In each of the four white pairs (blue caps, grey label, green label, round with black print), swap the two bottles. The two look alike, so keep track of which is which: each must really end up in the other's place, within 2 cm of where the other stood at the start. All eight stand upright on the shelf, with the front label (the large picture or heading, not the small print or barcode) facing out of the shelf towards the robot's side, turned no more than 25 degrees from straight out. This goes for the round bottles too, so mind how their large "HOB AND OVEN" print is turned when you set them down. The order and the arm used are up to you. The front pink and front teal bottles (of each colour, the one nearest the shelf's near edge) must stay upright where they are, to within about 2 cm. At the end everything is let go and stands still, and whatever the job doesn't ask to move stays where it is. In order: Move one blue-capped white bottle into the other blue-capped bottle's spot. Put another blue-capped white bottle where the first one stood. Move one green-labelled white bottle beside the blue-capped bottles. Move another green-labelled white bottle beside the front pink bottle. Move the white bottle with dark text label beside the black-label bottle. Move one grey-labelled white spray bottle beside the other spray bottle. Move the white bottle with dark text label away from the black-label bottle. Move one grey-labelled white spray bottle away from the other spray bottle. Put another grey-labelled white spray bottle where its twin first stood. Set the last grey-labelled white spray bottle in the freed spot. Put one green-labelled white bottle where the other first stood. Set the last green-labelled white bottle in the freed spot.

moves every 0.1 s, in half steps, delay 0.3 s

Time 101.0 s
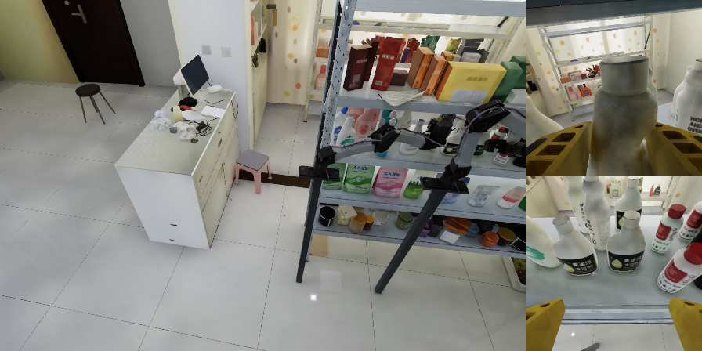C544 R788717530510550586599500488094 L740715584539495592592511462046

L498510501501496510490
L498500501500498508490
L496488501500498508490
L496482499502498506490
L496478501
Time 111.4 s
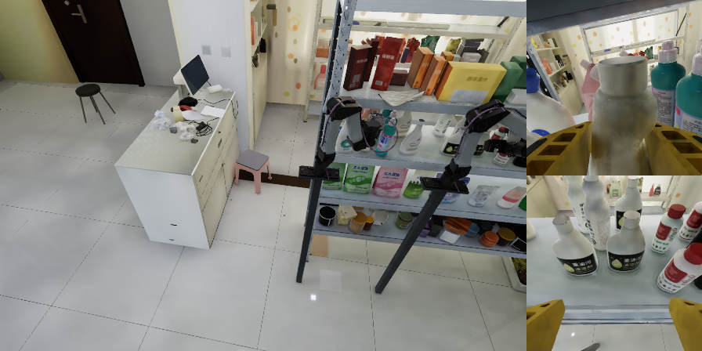C544 R788717530510550586599500488094 L644715582526499597595516475045

L486564494493502527490
L490564495493500531490
L490564495491500534490
L490564495491500534490
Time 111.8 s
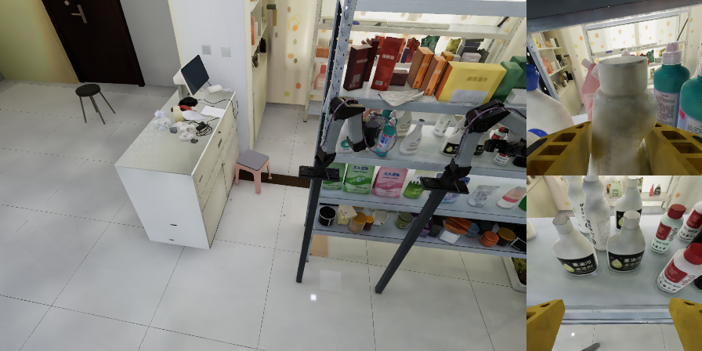C544 R788717530510550586599500488094 L644715582525497597596512475045

L488564495491500534490
L490564495491500534490
L490564495491500534490
L490562495492500536490
L489562497491500534490
L489560497491500534490
L495528497497502518490
L504492499501504502490
L506492498
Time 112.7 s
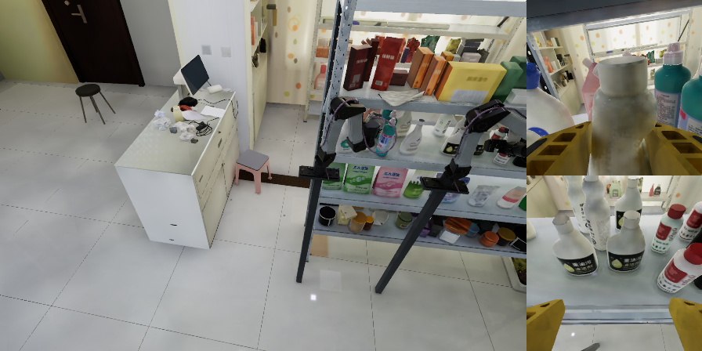C544 R788717530510550586599500488094 L644716582525497597596511476045

L506496498502504506490
L506496498502504506490
L506496500502502506490
L506496498502502506490
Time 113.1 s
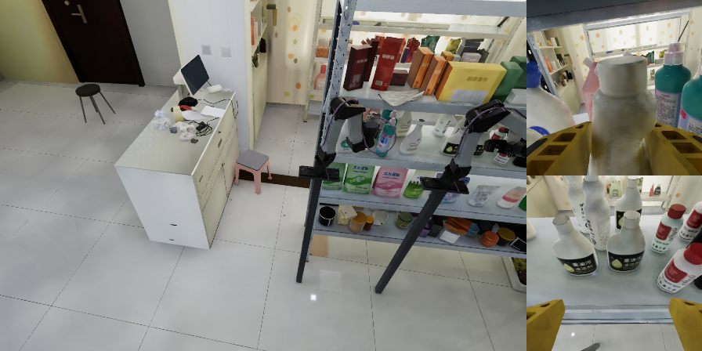C544 R788717530510550586599500488094 L643716582525497597596511475045

L506496498502504506490
L504496501
L504496501
hold
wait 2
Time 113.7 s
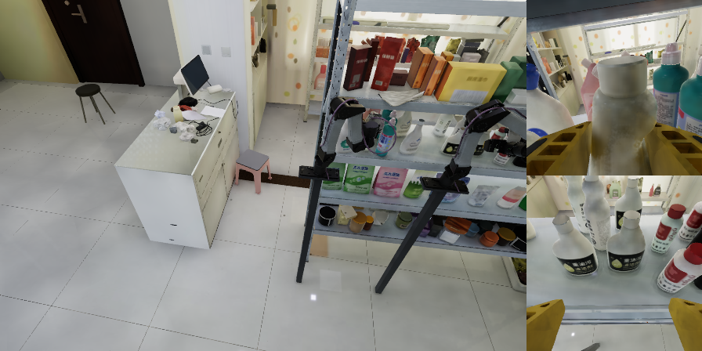C544 R788717530510550586599500488094 L644716582527497596596513474045

hold
hold
R512500519510510499469 L498498501499498498528
R523500537523518499469 L498498501499498498528
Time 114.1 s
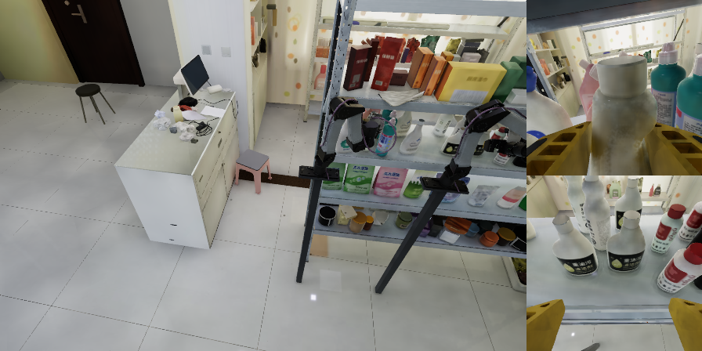C544 R788717530510550586599500488094 L645715582528497596595514473045

R521500548530520502483 L498498501499498496521
R519492551531516499500 L498492501499498490500
R521484544529514498500 L500488500500500487500
R520484540529512498500 L500488500500500487500
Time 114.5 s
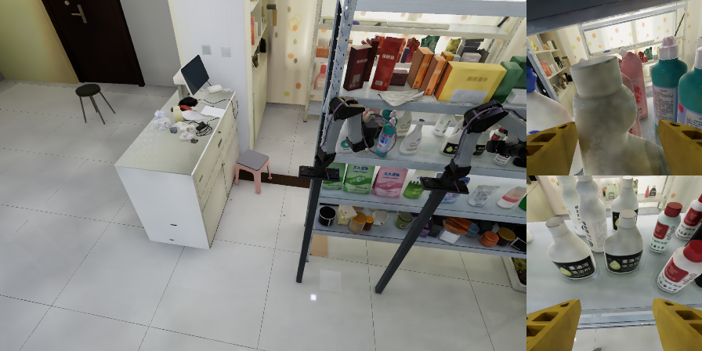C544 R788720533514546588598504482063 L644717582527499596595519473072

R516480539527510498500 L500488500501500489500
R513478538527508498500 L500488500501500489500
R513472538524506497500 L491494490500498494500
R513470536524506495500 L482500480499496496500
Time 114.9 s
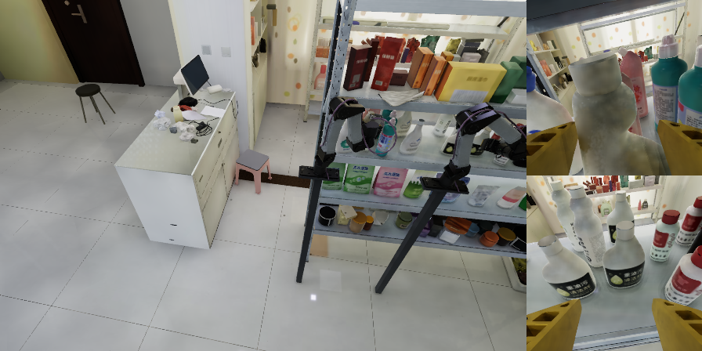C544 R789721539519536591597510476063 L644717582527499596595517473072

R513468536521506494500 L479504473
R512468534521508492500 L478510467499496504500
R512462532520510490500 L478520467498496509500
R513460530520512490500 L477528465497494511500
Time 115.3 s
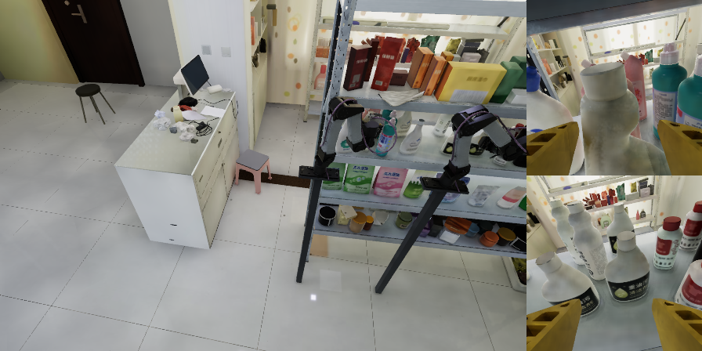C544 R789721545521528594595516474063 L644715580527497596596513474072

R513458530522514489500 L471532459491496513500
R514456531524514489500 L465534454487496512500
R512454532526516490500 L461528453486498510500
R512452534526518490500 L458532456487498512500
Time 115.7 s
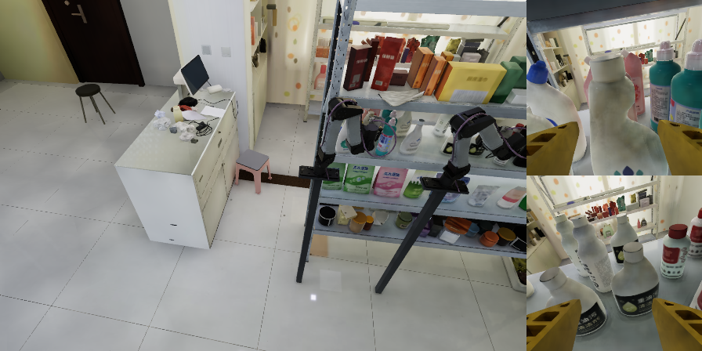C544 R788719550523520595594521473063 L642716574526499596596514474072

R510446535530522489500 L457538461488498516500
R508440535534524488500 L456540465491498519500
R508434535538528487500 L455538469493498519500
R509430537540530486500 L454538472496498520500
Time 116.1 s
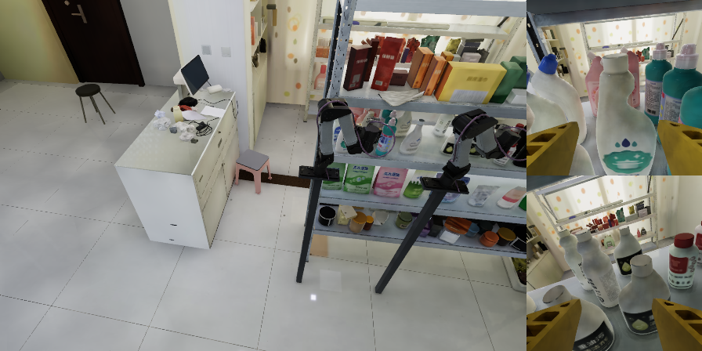C544 R787718556526511596592525471063 L638715566528503596596506471072

R502444543530522489500 L455538476497498520500
R499460544521514494500 L459536483500498521500
R497474540513508496500 L463534488500498521500
R502478529509506495500 L469532493502496520500
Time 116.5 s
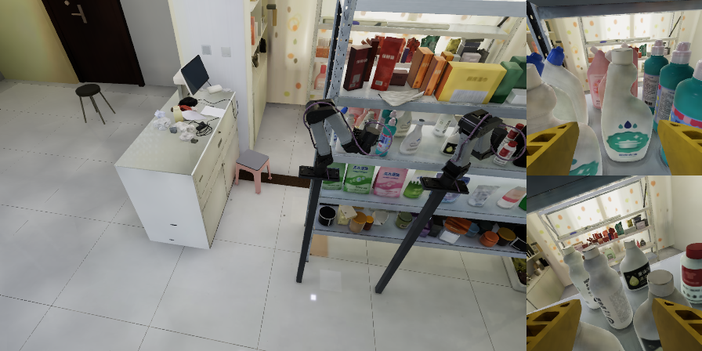C544 R784715564532501595591530470063 L634715560531506595595503469072

R510472514510508493500 L466526489503498518500
R514464504511510488500 L465518487502500514500
R515462502511508488500 L470512490503500512500
R511462503511506488500 L471508494503498512500
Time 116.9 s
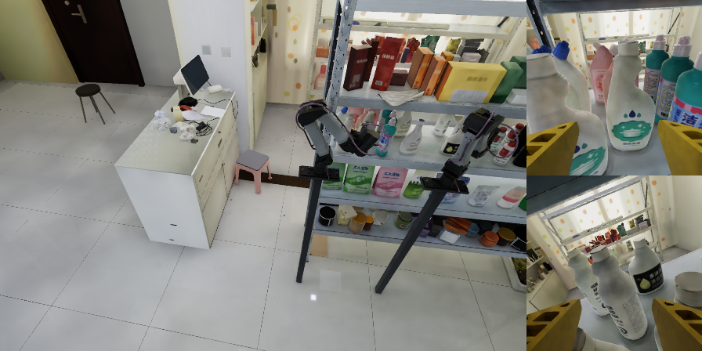C544 R782716569531501595590533471063 L630717558531508595595504468072

R511462503511506488500 L475506495505498511500
R511464503511506486500 L477502492505500511500
R509468502509506489500 L477500494505500509500
R504476501508504491500 L481500491502502508500
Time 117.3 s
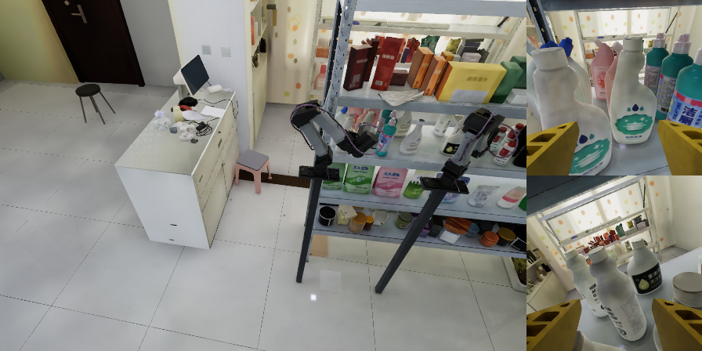C544 R783716569532501595589534469063 L627717556533509594594503466072

R502484499505502494500 L486502488499506504500
R500490500 L488504489499508504500
L488506495502504506500
L489510499505502509500
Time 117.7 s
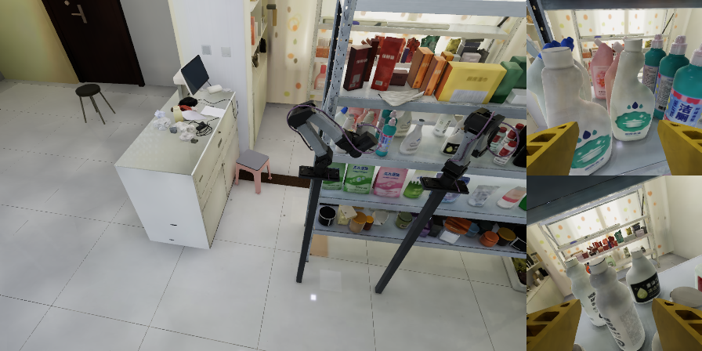C544 R784712570534496594590531468063 L626716554537510592593499463072

L494514500506500513500
L494516500506500515500
L494516502506500515500
L492516502506500515500
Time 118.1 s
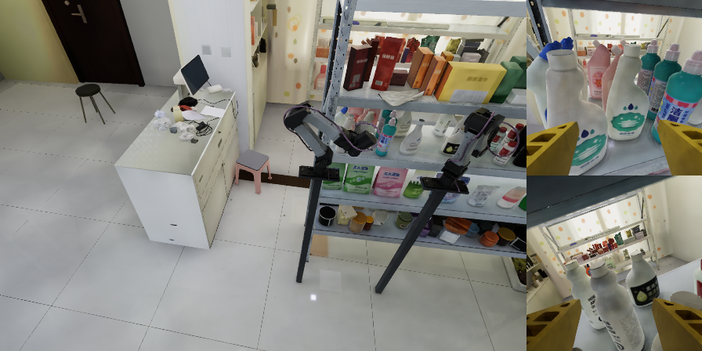C544 R784712570535495594590530468063 L625714553539509592592494461072

L494512502505500511500
L498504501502498506500
hold
hold
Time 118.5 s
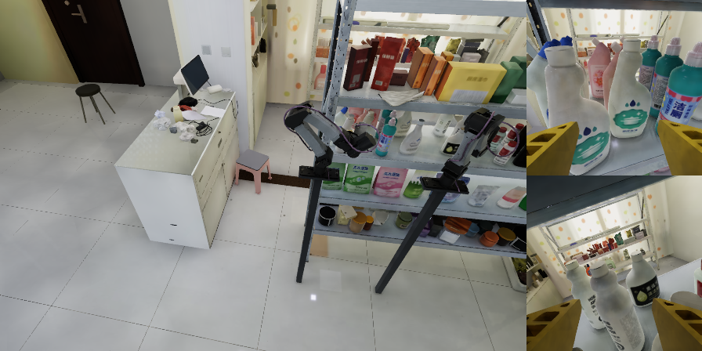C544 R784712570535495594590530468063 L625716554539510592592500461072

L500488500
L502486499500500494500
L502490499
L500496500
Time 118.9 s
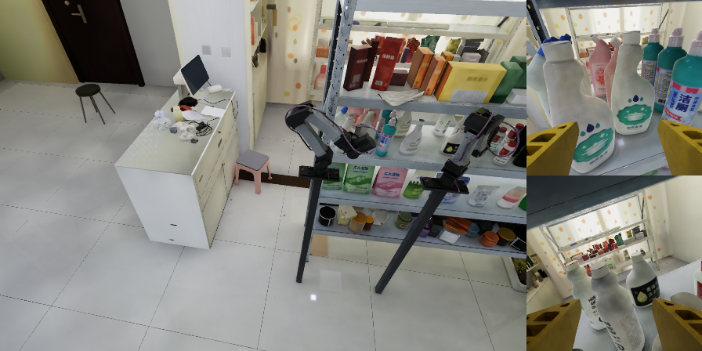C544 R784711570535495594590530468063 L624718554538511592592504461072

hold
hold
L498504501
L498506501
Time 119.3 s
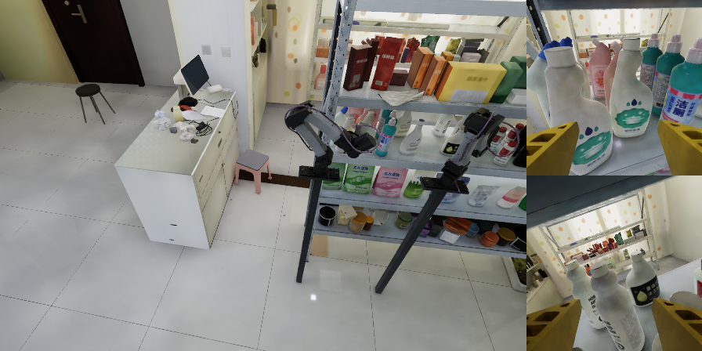C544 R784712570535495594590530468063 L625716554539509592592501461072

L498506501
L498504501
hold
hold
